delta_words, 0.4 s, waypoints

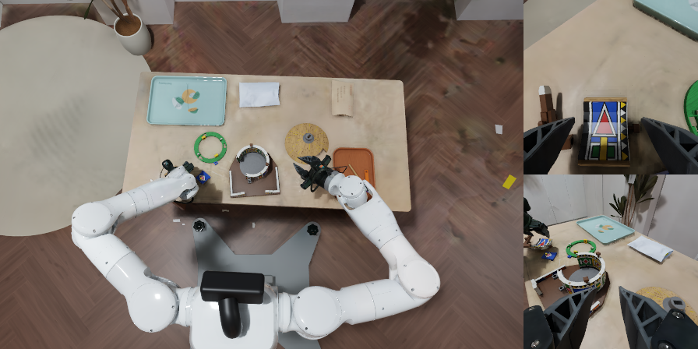R 123 1209 364, -65 50 57, 66 -1 75, 24. L -368 1344 359, -34 86 38, 76 2 65, 75. Camera 1398, -1 97 26, 100 1 0

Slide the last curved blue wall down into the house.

R right 0 L left 22 down 34 away 15 tipright 3
